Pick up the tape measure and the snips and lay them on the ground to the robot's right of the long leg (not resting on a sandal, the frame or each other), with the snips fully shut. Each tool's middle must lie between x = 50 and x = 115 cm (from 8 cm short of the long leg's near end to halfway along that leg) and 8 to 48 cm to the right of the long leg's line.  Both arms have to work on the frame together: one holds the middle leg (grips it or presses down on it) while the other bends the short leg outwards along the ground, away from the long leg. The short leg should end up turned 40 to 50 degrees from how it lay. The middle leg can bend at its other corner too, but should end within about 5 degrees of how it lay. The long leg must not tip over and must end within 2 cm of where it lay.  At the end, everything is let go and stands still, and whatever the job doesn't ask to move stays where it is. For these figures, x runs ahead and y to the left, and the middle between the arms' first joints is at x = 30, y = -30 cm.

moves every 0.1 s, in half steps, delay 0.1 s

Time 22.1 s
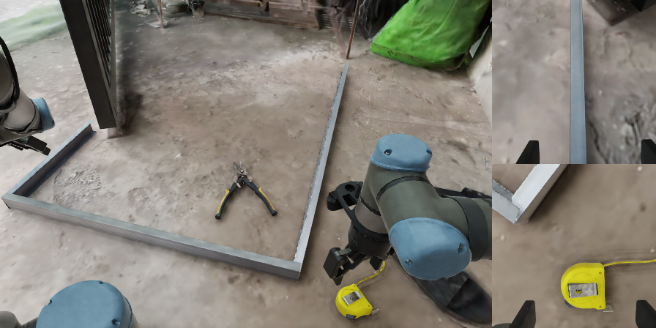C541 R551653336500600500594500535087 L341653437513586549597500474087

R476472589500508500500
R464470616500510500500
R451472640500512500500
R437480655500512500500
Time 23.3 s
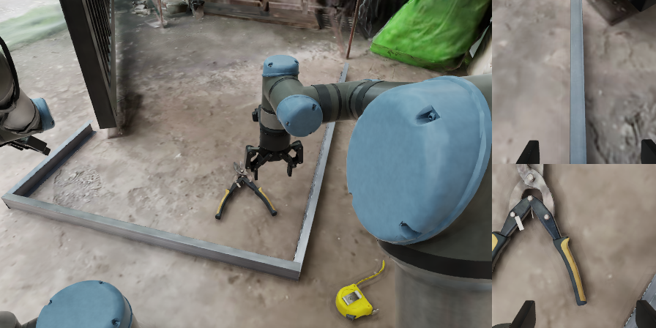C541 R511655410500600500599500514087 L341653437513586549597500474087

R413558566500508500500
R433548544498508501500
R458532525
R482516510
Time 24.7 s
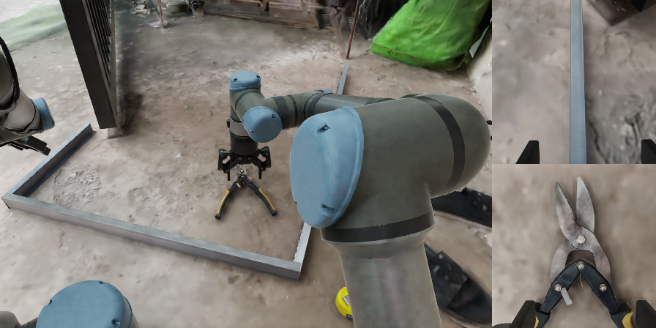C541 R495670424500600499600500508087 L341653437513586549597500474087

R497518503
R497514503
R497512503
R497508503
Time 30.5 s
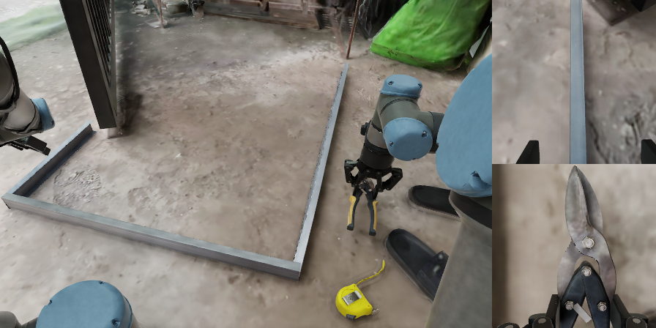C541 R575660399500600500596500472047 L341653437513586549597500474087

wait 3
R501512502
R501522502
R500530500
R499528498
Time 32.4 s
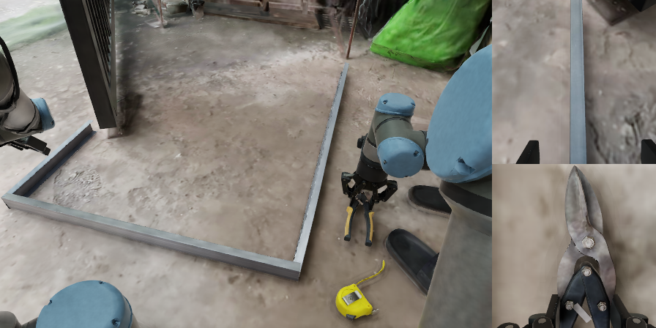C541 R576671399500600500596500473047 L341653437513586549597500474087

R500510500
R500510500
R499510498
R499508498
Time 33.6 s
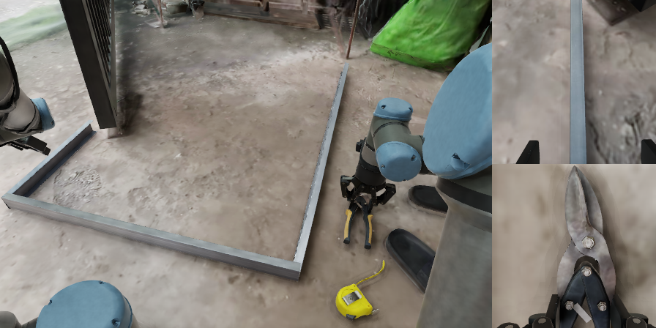C541 R576674399500600500596500473046 L341653437513586549597500474087

R499504498
hold
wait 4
R500500500500500500519
R500500500500500500519
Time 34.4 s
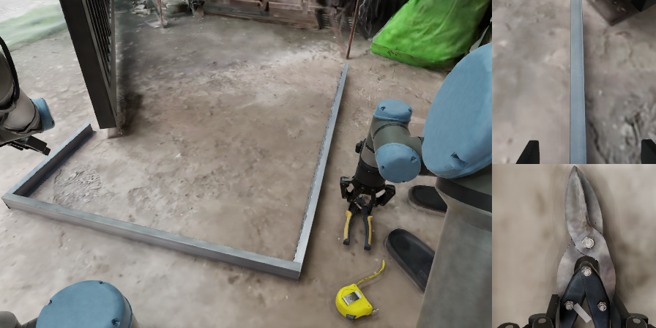C541 R576675399500600500596500473046 L341653437513586549597500474087

R500500500500500500519
R500500500500500500513
R500472500
R500446500
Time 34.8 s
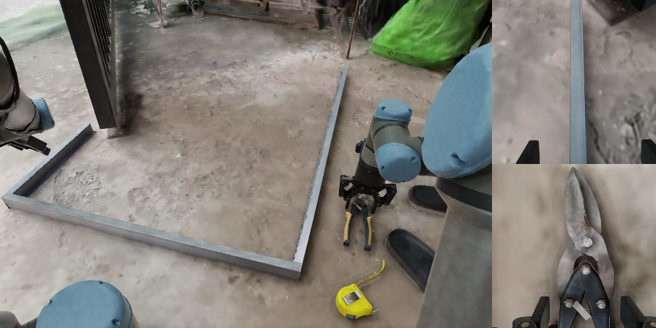C541 R576675399500600499596500473065 L341653437513586549597500474087

R494408500500496500500
R487394500502494499500
R478402499502490499500
R475426496502488499500
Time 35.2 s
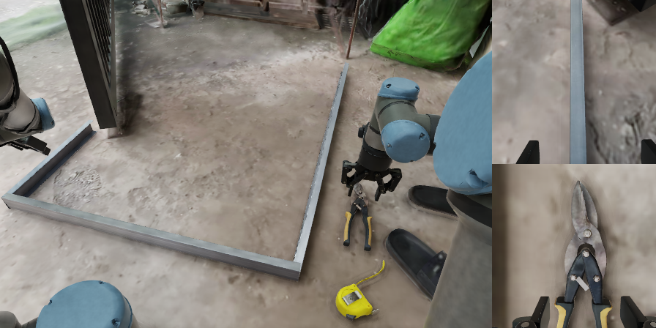C541 R574660399500600499597500476065 L341653437513586549597500474087

R484462497500492500500
R493482498
hold
hold
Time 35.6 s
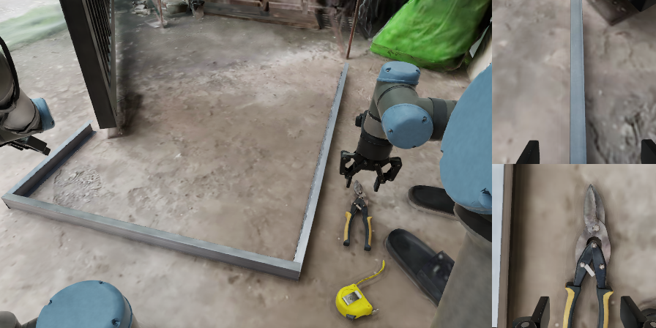C541 R572653398500600500598500480065 L341653437513586549597500474087

hold
R481500507502492499500
R428502519505474502500
R349506535511448507500
R269510536516424509500
R205512522521406512500
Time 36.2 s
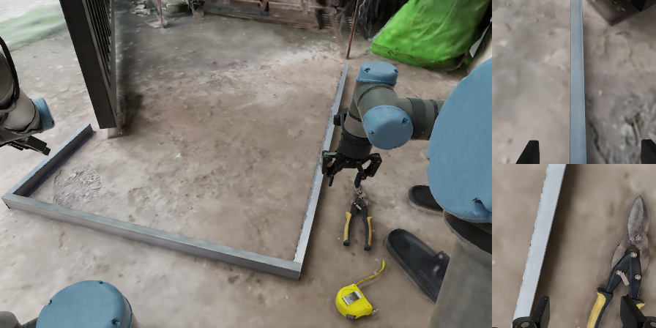C541 R554653402497600504600503500065 L341653437513586549597500474087

R295508506515434507500
R272508484516430509500
R232510453518416511500
R260510454514426510500
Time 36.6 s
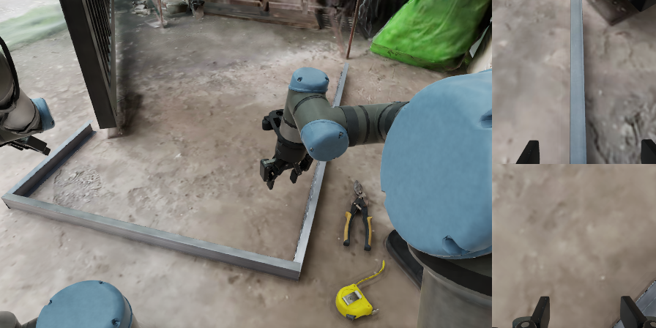C541 R510655402487599511588506547065 L341653437513586549597500474087

R273508431514428510500
R264506406517426511500
R292508413514436510500
R335506413511448509500
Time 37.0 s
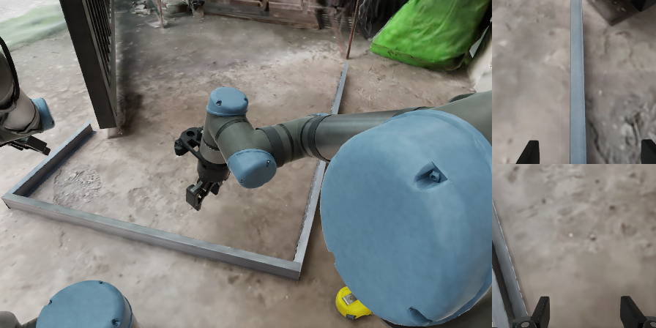C541 R464656388475596511554504584065 L341653437513586549597500474087

R361504417511454507500
R359504411511452507500
R441504459505480502500
R486502490
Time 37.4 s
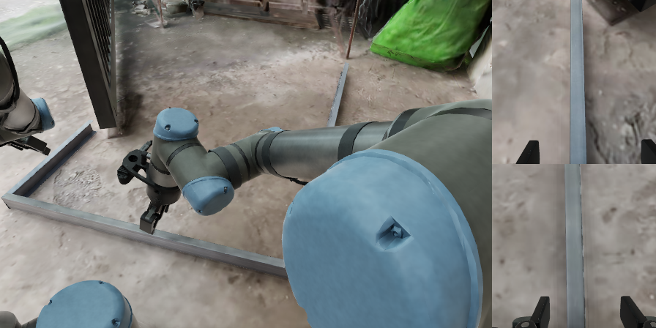C541 R440657374468594509529500596065 L341653437513586549597500474087

hold
hold
hold
R496510499500500500490 L499510504500500500467
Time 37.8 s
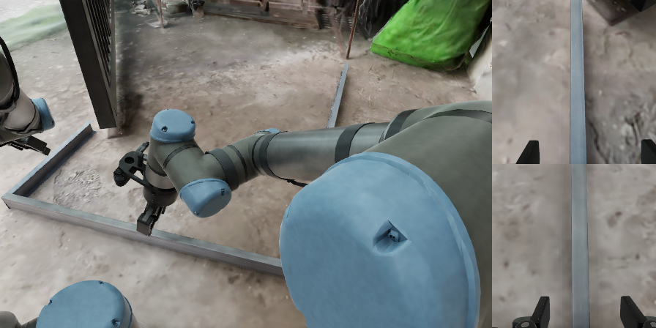C541 R439657373468594509528500596065 L341653437513586549597500474087

R494518500500500500490 L498522511500500500467
R492524501500500500490 L497530516500500500469
R492522501 L498530518500500500487
R490522501 L497528516
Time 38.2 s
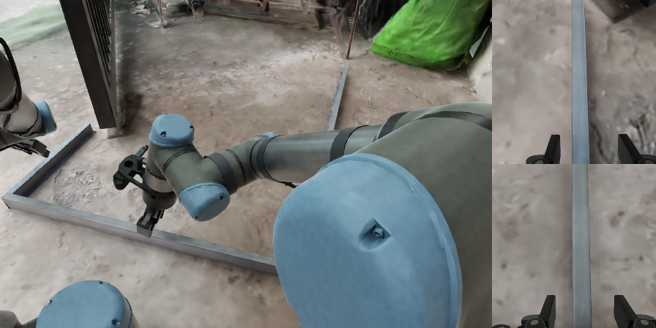C541 R438660373468594509528500596055 L340656439513586549597500474054

R492522501 L497526516
R492520501 L496524514
R494512500 L499516511
R496512499 L501516508
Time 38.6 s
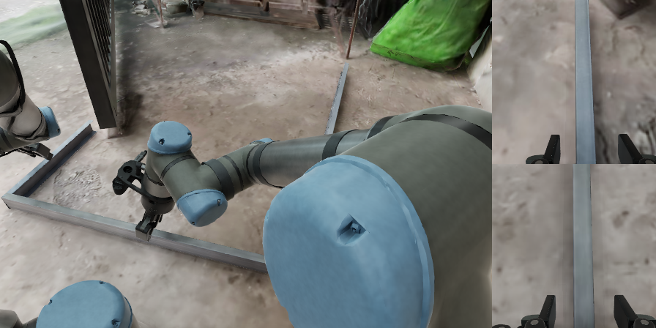C541 R437663373467594510528500596055 L339661441513586549597500474054

R494512502 L503514509
R495514504 L501518510
R495512504 L501516510
R495510504 L501516508
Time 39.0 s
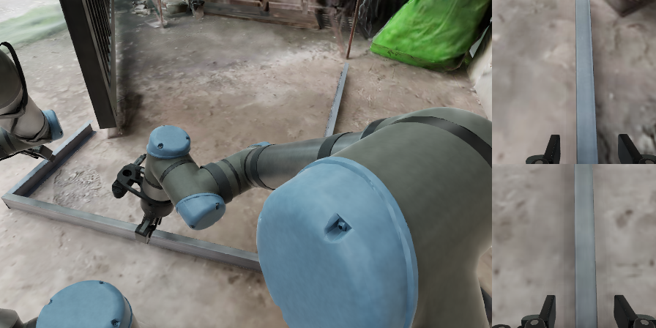C541 R436666373468594509528500596055 L340664443513586549597500474054

R494508502 L503514508
R496508501 L503512508
R496508501 L503510508
R496508501 L502510506
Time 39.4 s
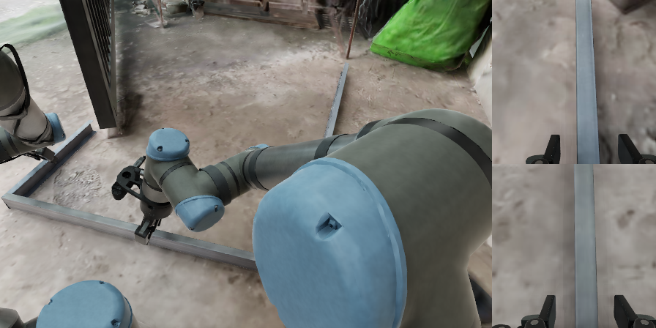C541 R435667374468594509528500596055 L340666444513586549597500474054

R496508501 L502508506
R497504503 L502508506
R497504503 L502508506
R498504501 L501506504
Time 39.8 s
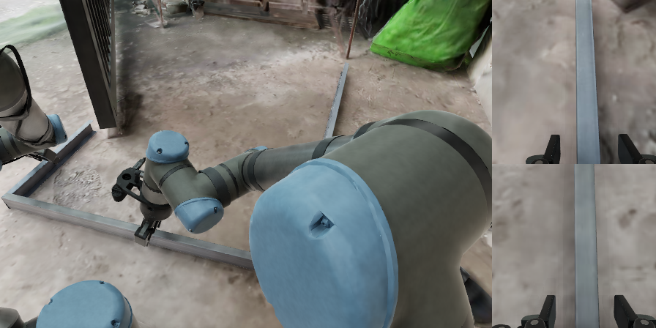C541 R435669374468594509528500596055 L340668444513586549597500474054

R498504501 L501506504
R498504501 L501506504
R498506501 L501506504
R498504501 L501504504
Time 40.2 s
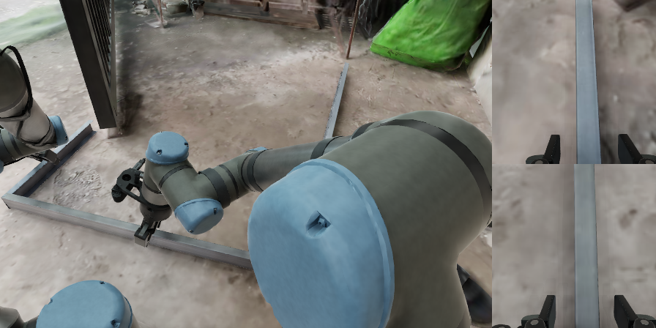C541 R435669374468594509528500596055 L340668445513586549597500474054

R499504503 L501504504
R497502503 L501506504
R497504503 L499506504
R496504501 L500506506
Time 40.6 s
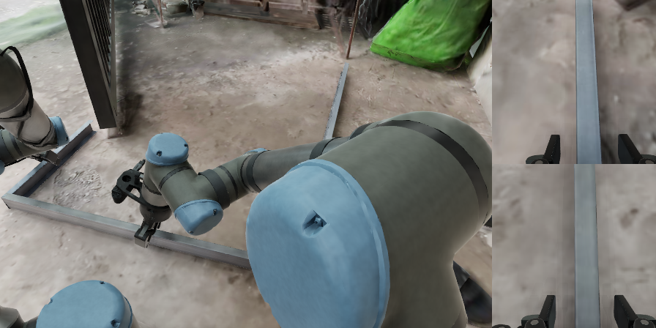C541 R435670374468594509528500596055 L340669445513586549597500474054

R498504501 L502506506
R498504501 L501506504
L501504502
hold
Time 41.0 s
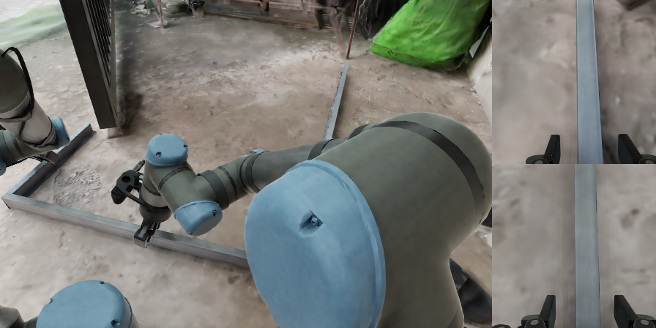C541 R434671374468594509528500596055 L340670446513586549597500474054

hold
hold
R500500500501500502460 L501500502501502502460
R500500500501500502460 L501500502501502502460
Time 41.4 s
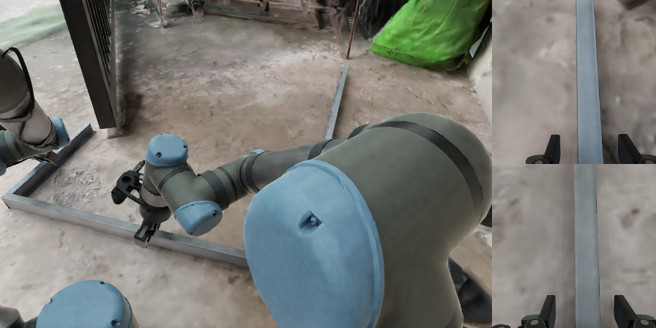C541 R434671374467594510528500596055 L340670446513586549597500474053

R500500500498500501460 L503500501500502500460
R501498502500500500462 L502502499500500500465
R500498500500500500478 L502500499500500500478
R498498501501498502479 L500500500500500500478
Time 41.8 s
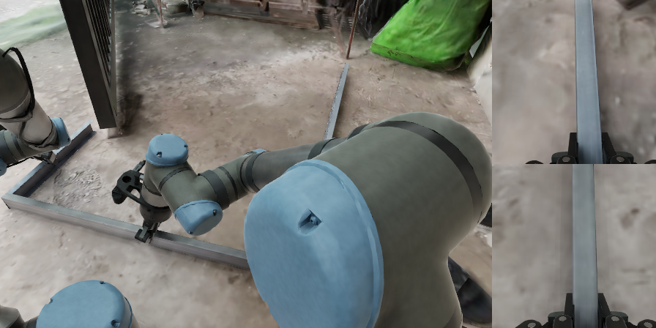C541 R434671374467594509528500596021 L340670446513586549596500473021

R500498500500498500479 L499500498500500500478
R500498500500500500479 L499500498
L500500500
hold
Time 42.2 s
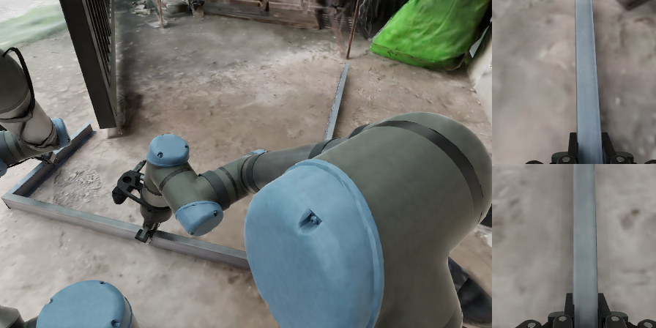C541 R434671374467594509528500596021 L340670446513586549596501473021

hold
hold
L488500502498492501490
L477500506500484500490
L467500507500478500490
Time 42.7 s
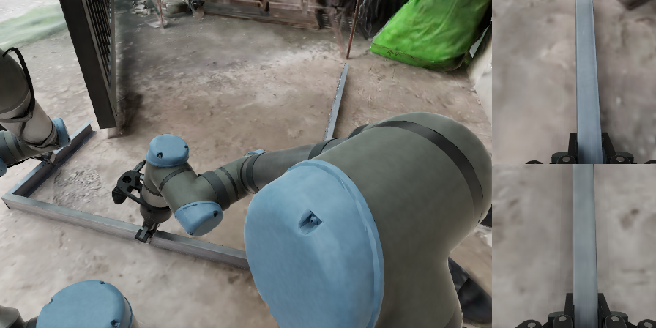C541 R434671374467594509528500596021 L340670446512586549597500476021

L467500509500480500490
L465498508500478500490
L464498506500478500490
L463498504502478499490
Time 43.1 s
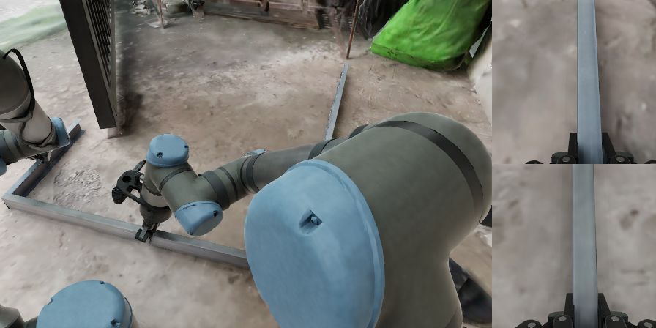C541 R434671374467594510528500596021 L334671447506587550599500489021

L465498504500480500490
L463498502501478502490
L463498502501478502490
L462498500501478502490
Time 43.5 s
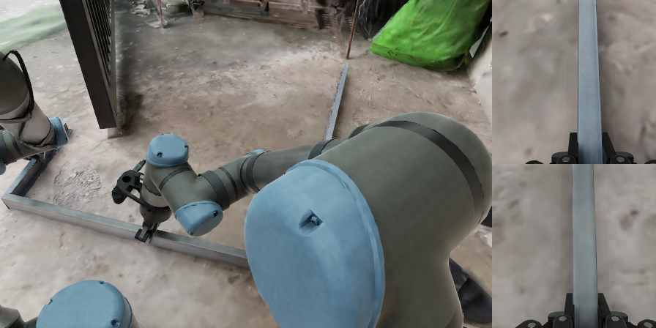C541 R434671374467594510528500596021 L328671448499587550600500502021

L465498502500480500490
L463498498500478500490
L463498498502478499490
L463498496503478501490
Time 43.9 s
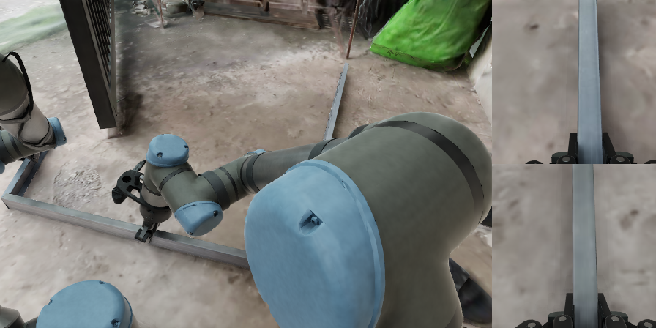C541 R434671374467594510528500596021 L322671448493587549599500515021

L465498495501480502490
L476498498501488502490
L478498497500488500490
L477498495500488500490
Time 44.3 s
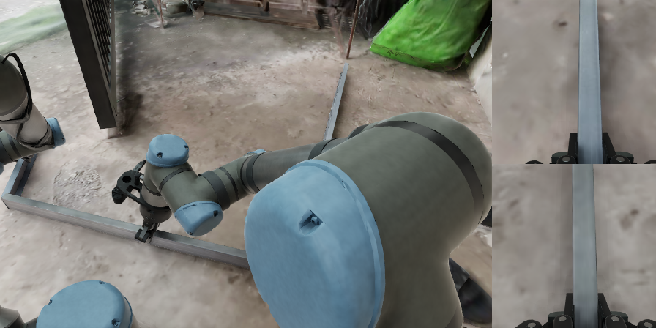C541 R434671374467594510528500596021 L317671447487586549597500526021

L473498495500484500490
L477498493501486502490
L479498495501486502490
L479498495501488502490
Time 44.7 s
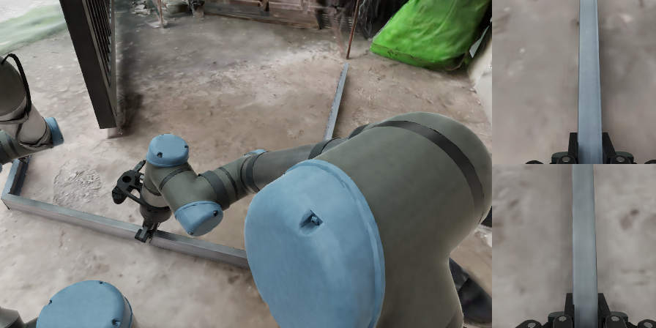C541 R434671374467594510528500596021 L314670446483586547594500534021

L483500495500490500490
L486500496502492499490
L486498496500492500490
L486498496500492500490
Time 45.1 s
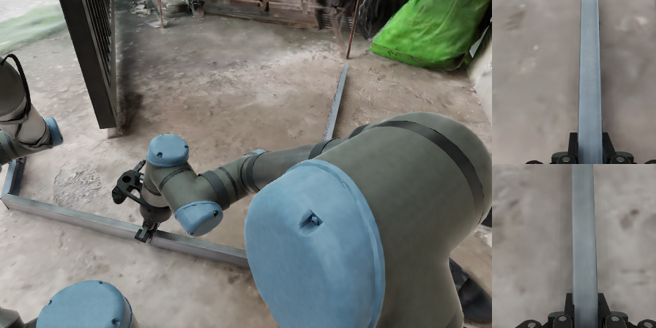C541 R434671374467594510528500596021 L311671446480586546592500539021

L485498494501492502490
L488498496501494502490
L488498496501494502490
L488500496
